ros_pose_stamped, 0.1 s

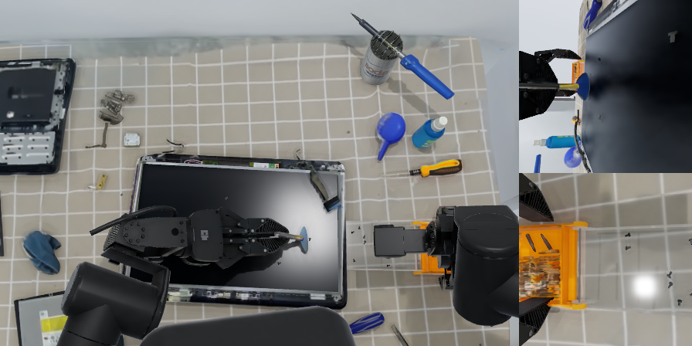R 248 -334 3, -1 -14 -99, 100 -4 0, 87. L 267 -49 96, 4 -90 -44, 100 5 -2, 8. Camera 135 -14 1109, 23 -1 -97, -3 -100 0
right_pose: {position: {x: 0.2480, y: -0.3343, z: 0.0032}, orientation: {x: 0.719, y: 0.691, z: -0.053, w: 0.048}}
right_gripper: {position: 0.0869}
left_pose: {position: {x: 0.2666, y: -0.0492, z: 0.0963}, orientation: {x: 0.580, y: 0.618, z: -0.370, w: 0.380}}
left_gripper: {position: 0.0080}

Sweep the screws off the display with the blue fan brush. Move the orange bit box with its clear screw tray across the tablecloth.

right_pose: {position: {x: 0.2482, y: -0.3342, z: 0.0035}, orientation: {x: 0.719, y: 0.691, z: -0.053, w: 0.048}}
right_gripper: {position: 0.0647}
left_pose: {position: {x: 0.2644, y: -0.0844, z: 0.0953}, orientation: {x: 0.580, y: 0.618, z: -0.373, w: 0.377}}
left_gripper: {position: 0.0000}
